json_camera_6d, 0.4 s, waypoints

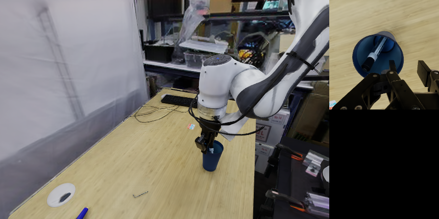R 165 148 631, 7 81 58, -69 46 -56, 38. Camera 599, -2 -86 -51
{"arm": {"position": [0.165, 0.148, 0.631], "rotation": [0.721, 0.358, -0.594, -0.690, 0.460, -0.559], "gripper": 0.038}}

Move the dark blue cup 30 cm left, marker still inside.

{"arm": {"position": [0.168, 0.117, 0.608], "rotation": [0.727, 0.335, -0.600, -0.680, 0.474, -0.559], "gripper": 0.038}}
